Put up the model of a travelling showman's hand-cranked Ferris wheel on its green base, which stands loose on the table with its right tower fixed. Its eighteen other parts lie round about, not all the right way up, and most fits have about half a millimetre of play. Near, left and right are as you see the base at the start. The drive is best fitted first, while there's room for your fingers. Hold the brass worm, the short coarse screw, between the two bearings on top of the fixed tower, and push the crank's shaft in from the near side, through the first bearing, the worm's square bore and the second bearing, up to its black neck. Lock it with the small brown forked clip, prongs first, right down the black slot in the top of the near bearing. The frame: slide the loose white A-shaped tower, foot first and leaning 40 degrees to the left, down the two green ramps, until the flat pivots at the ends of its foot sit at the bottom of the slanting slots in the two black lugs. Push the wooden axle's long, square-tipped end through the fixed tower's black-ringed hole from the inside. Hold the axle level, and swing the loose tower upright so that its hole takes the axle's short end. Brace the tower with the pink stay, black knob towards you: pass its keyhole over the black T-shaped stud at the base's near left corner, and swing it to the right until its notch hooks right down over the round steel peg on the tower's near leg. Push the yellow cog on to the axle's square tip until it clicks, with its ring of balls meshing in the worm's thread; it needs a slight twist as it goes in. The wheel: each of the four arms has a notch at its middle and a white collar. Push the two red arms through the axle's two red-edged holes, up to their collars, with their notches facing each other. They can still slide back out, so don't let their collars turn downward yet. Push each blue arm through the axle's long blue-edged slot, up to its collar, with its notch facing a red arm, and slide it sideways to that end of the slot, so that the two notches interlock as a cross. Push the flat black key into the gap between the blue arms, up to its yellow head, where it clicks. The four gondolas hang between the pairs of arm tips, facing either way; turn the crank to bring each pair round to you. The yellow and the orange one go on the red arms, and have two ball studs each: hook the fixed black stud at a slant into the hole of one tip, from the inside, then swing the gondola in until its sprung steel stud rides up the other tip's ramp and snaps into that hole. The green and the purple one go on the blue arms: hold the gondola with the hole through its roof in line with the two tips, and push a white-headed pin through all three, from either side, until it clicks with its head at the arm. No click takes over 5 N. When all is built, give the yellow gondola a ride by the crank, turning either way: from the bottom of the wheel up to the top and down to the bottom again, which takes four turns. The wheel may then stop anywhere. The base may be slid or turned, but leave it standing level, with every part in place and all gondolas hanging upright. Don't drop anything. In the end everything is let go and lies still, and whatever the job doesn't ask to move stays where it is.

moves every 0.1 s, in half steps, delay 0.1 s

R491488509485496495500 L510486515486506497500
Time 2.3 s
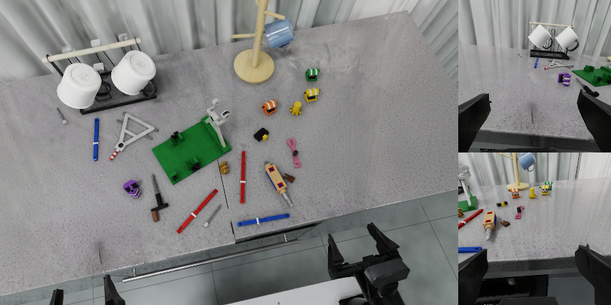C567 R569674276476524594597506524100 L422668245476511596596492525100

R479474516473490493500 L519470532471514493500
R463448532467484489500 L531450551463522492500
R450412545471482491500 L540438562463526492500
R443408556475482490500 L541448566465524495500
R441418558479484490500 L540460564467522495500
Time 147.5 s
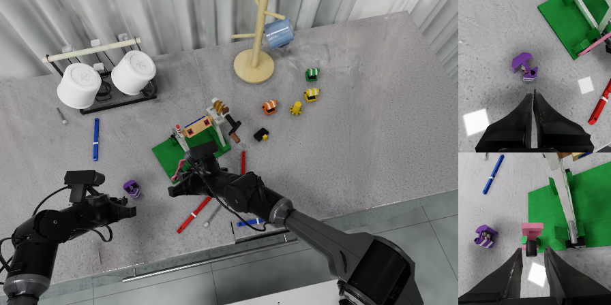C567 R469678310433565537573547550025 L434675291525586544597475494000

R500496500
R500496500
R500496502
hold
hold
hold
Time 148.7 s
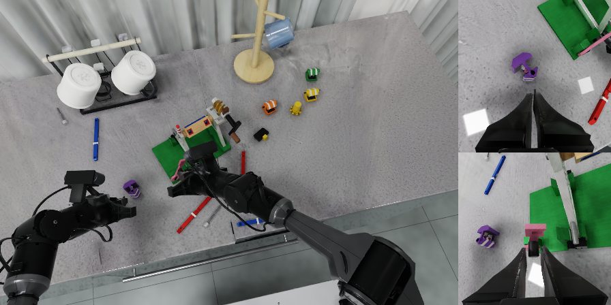C567 R469677310433564537572547550016 L434675291525586544597475494000

R517518510
R517522510
R517526512
R517524512
R519528512500504496500
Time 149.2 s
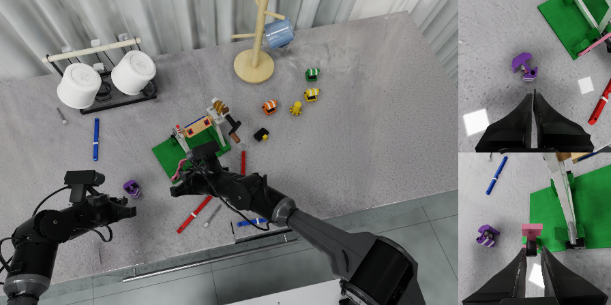C567 R469677310431563536571548552016 L434675291525586544597475494000

R521534514497506494500
R521536514497506494500
R522540516497504494500
R524546516497504494500
R524546516497504494500
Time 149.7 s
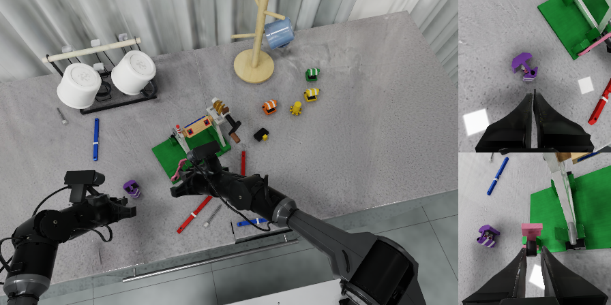C567 R469678310430562536570549552016 L434675291525586544597475494000

R524546516497506492500
R524544516495506492500
R524544516495506492500
R523544514495506492500
R525544514495506490500
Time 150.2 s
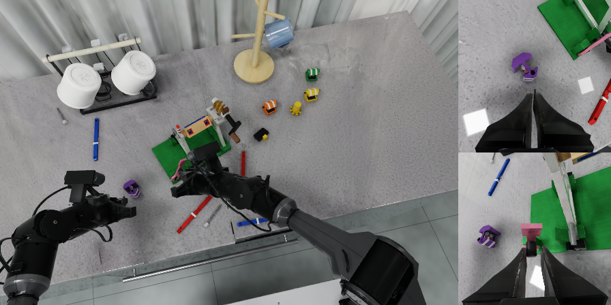C567 R469678310429561536569549553016 L434675291525586544597475494000

R523542514495504492500
R523542514495504492500
R523542514497504490500
R523542514495504490500
R523542514495506492500
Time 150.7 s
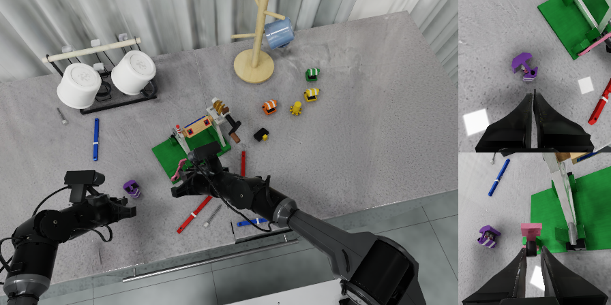C567 R469678310429561536569549552016 L434675291525586544597475494000

R523542514495504492500
R523542514497504490500
R523542514495504490500
R523542514495506492500
R523542514495504492500
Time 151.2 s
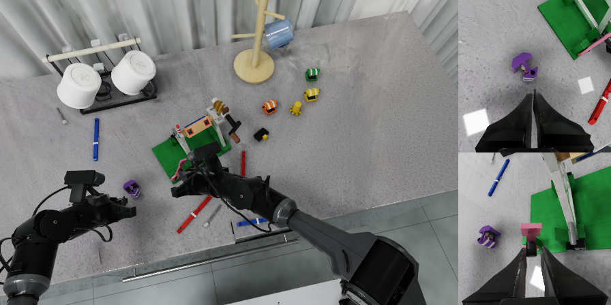C567 R469678310429561537569549552016 L434675291525586544597475494000

R523542514495504490500
R523542514495504490500
R523542514495504490500
R523542514495504492500
R523542514495504492500
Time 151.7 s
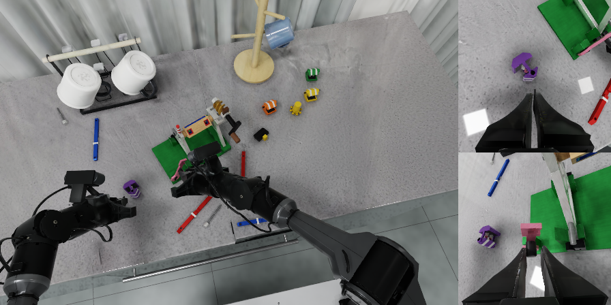C567 R469678310429561537569549552016 L434675291525586544597475494000

R509516505498500496509
R495492494498498502509
R495492492498500500505
R495492486496500496500
R493490489496502496500
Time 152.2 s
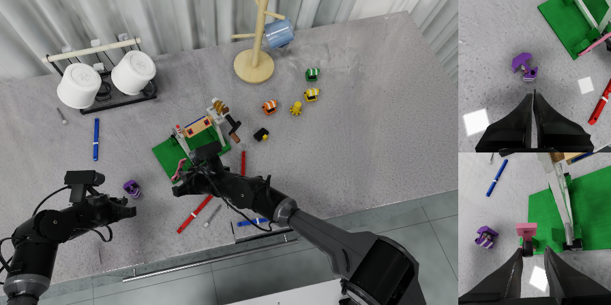C567 R470678311430561537570549552025 L434675291525586544597475494000

R491488493495502494500
R489490493
R491492493
R491496491
R489496491
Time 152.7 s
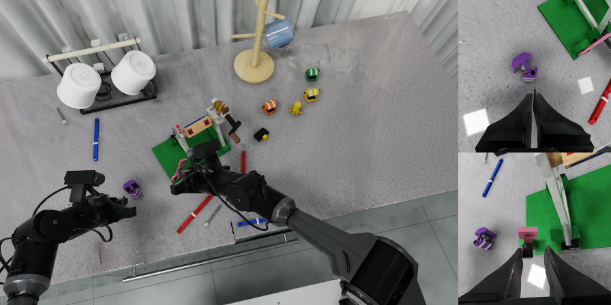C567 R470677311433564538573547550025 L434675291525586544597475494000

R489496491
R489496491
R491498493
R496500496
hold
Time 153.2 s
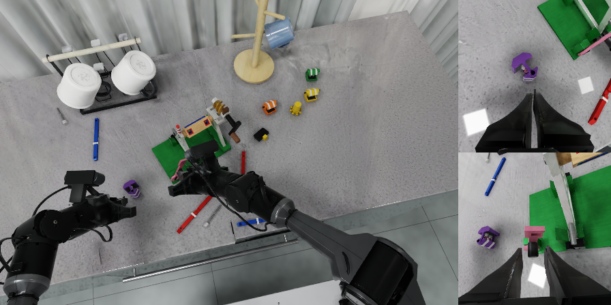C567 R469676310433564537572547550025 L434675291525586544597475494000

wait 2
R500500500500500500491
R500500500500500500491
R504504502500500500495
R506510503
R509514505
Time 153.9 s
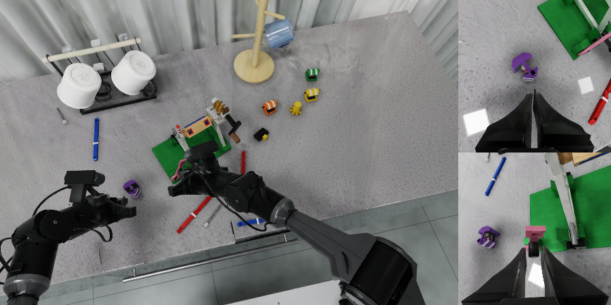C567 R469677310432564537572548550017 L434675291525586544597475494000

R513518509
R517520512
R517520514502504498500
R517520514
R519524514
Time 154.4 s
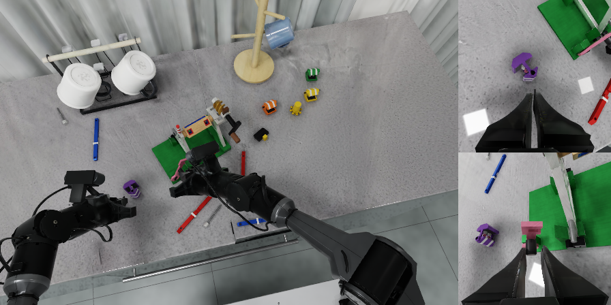C567 R469678310432564536571548551017 L434675291525586544597475494000

R522530516
R524534516
R524538516497504494500
R526544518497504494500
R526542516497504494500
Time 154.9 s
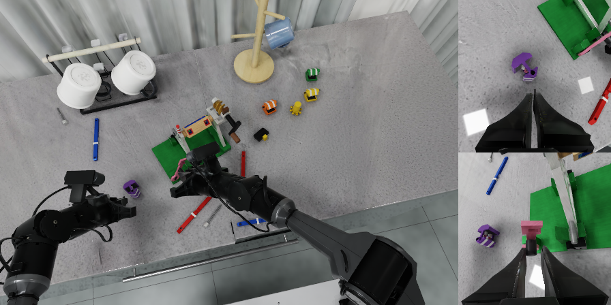C567 R469678310430562536570549552017 L434675291525586544597475494000

R526540516497504492500
R526540516495506492500
R526540516495506492500
R526540516497504492500
R526540516495504492500
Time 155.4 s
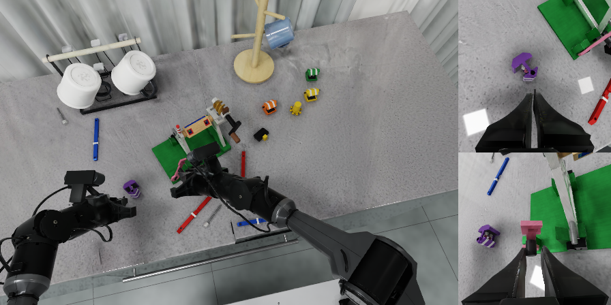C567 R469678310429561536570549552017 L434675291525586544597475494000

R526538516497504492500
R525538514495504492500
R526538516495506490500
R511516505498502496500
R495492494500500502500
